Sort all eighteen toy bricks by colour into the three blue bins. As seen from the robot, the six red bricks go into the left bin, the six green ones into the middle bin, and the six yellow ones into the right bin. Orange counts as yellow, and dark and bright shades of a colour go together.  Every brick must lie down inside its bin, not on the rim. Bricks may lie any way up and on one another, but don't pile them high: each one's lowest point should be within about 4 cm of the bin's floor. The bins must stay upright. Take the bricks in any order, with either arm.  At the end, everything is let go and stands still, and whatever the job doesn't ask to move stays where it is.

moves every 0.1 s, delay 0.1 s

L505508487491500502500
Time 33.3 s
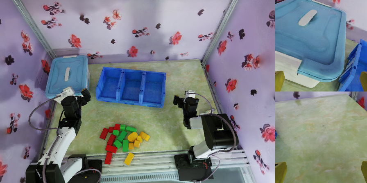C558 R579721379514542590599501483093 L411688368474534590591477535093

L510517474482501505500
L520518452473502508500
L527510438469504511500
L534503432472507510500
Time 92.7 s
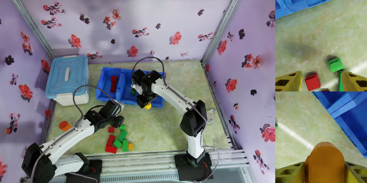C558 R514699360493600506583502555043 L470712331521589541587502451048

R530505567515560499490 L510537444499504498500
R528519563515559501490 L507520468500502497500
R527531561515558503490 L504506484502499496500
R523529545511545502490 L501497498503497496500
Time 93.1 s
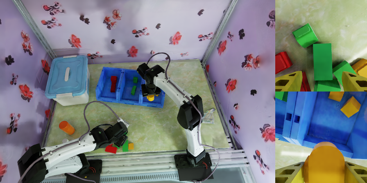C558 R521705376500599517600500502043 L475722316524590536583501443048

R521526530506532500490 L498497500503496497500
R515514518504519499490 L496498500502497498500
R511505512504511498490 L496498499502497498500
R510501509504506497490 L496498499502498498500
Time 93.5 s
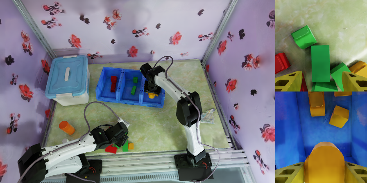C558 R523712382502598519597503477043 L475722316524590537583500445048

R510500507503504497490 L496498499502498498500
R511501506502503496490 L496499499502498498500
R511500506502503496490 L496499500
R510500505502502497490 L498500500
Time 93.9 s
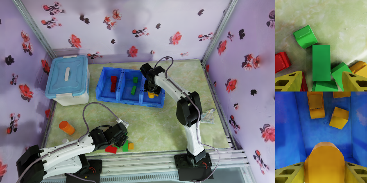C558 R524712383503598520597502475043 L474721316525589539584500446048

R507500504501501498490
R503500502
hold
hold
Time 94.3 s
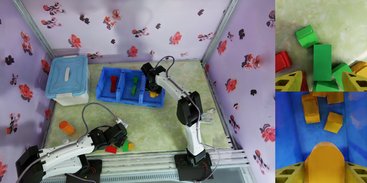C558 R526712384505598521596501473043 L474721316525589539585500447048

hold
R496498492496495500490 L509510508501501498500
R494496484493491499490 L519520517503501496500
R489505490495491501490 L514524515501501499500
R486514497498492503490 L505523509499501502500
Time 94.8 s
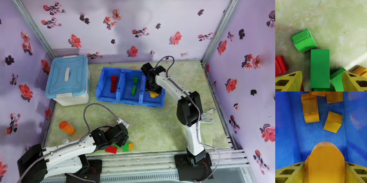C558 R527712383506598520597499476043 L477726318525588540585499447048

R488525503499494504490 L502511505
R491535505499496504490 L501507503
R494540506498497504490 L501506502499502502500
R494539506499497504490 L499507501498502503500
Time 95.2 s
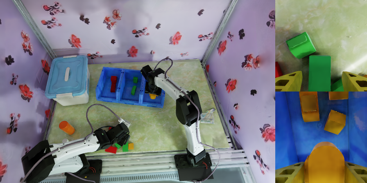C558 R526721384506598519598498478043 L477727320526587541585499448048

R495533504499498504490 L499507500498502503500
R496527503498498504490 L499506500498502503500
R496518501498498504490 L505510506500502500500
R496513498497498504490 L512514512501502497500
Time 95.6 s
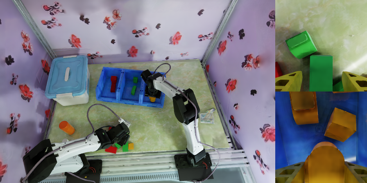C558 R527730385506598518598498478043 L477729320524588540585501448048

R495507496498498503514 L509516509500502498500
R495504497499497502507 L504515503498501500500
R495503496498497502506 L502507499499502500460
R495503496498497502500 L502502497499502499460
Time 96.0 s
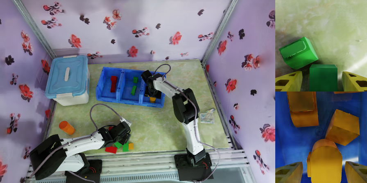C558 R527731385506598518598498478050 L478734323524588540585501447031

R496483487495497501500 L502501497499501499470
R496464477493498501500 L501501497499501500470
R492442469493490502500 L494486493496501503470
R489423463494483504500 L487470490494500506490
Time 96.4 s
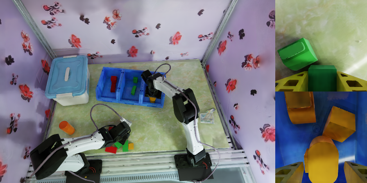C558 R528728383508599514598495479049 L478734322524589540585501447031

R484420448495466507500 L485445494495501506490
R482424436496453510500 L487426500498501504490
R480444427498446511500 L486429520502500506490
R479465422500443511500 L483441534503498509490
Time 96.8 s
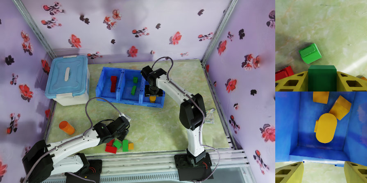C558 R525707370498599516599499514049 L478713326524588542585502448031

R473483419500443511500 L481460556505494510490
R467488421502443512500 L483471570507492510490
R456491428507444515500 L490483581510490509490
R450494432510445516500 L499486586513490508490
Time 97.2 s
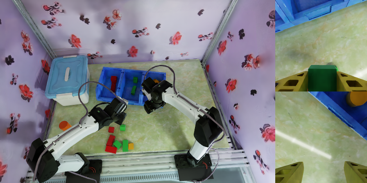C558 R521706344488599509578504563049 L472703348513586549590510458031

R439505435513446518500 L510489587513490507490
R430513437515447519500 L516490587513489507490
R427523435513448519500 L524495586513488506490
R426528434511449518500 L528502585513487506490
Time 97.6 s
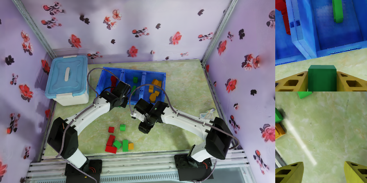C558 R506715321475597507533501594049 L476704374500583556592521468031

R446521445506461514500 L533513570510490505490
R464518454501471508500 L535521556507493503490
R480512472498483505500 L523513532505495501490
R489509484497491503500 L512501517505495499490
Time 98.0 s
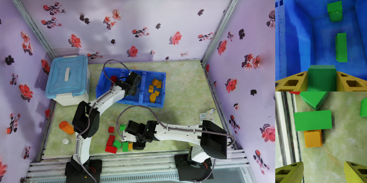C558 R496723306469595503500497600049 L486713394493580560592528474031

R492504489496494503500 L504491507504496499490
R493501490496495503500 L504488506505496498490
R494499489496495504500 L505489505504497498490
R493498490496495504500 L504491504504497498490
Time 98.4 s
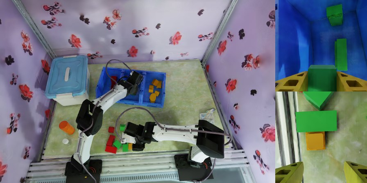C558 R496725306470595503499497600049 L486713395492579561592529475031

R493497489496496504500 L504491504504497498490
R494497489496496504500 L505492503503497498490
R495498490497496504500 L505494503502498498490
R496498493498497503500 L503497501
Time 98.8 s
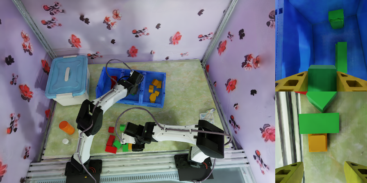C558 R494725305468595500497499600049 L487710396492577563594528479031

R498497496 L500503499
R498496499 L498506499
R499496500 L498506499
R499497500 L498505499
